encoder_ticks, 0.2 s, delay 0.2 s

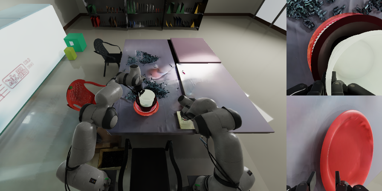R joints 25 37 -25 -111 -40 131 38, 597 -491 49, 0 -70 -71, 0 -71 70, 36. L joints -18 41 -7 -70 -1 110 -23, 698 131 200, -2 -9 -100, 5 -99 9, 11. Camera -73 58 1096, 65 3 -76, 4 -100 0
2338,2475,1764,789,1594,3536,2475,36,1848,2509,1971,1257,2032,3303,1790,11

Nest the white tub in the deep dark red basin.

2319,2505,1762,810,1594,3556,2470,36,1852,2517,1971,1200,2033,3379,1805,0
